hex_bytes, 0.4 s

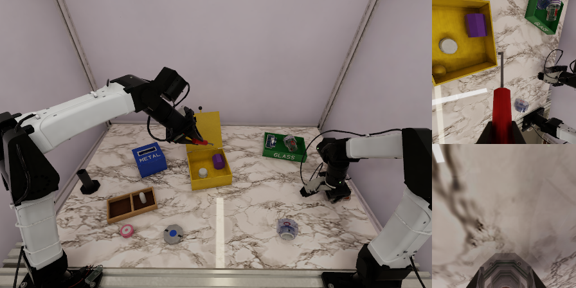R 442 625 447, 26 97 1, -1 0 100, 40. L -47 403 493, 60 78 18, 78 -62 9, 18. Camera 643, 1 65 76, 100 -2 0

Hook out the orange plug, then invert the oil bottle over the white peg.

7AD8026AC7FD813820FFF8028007F97FF7F5803FFF
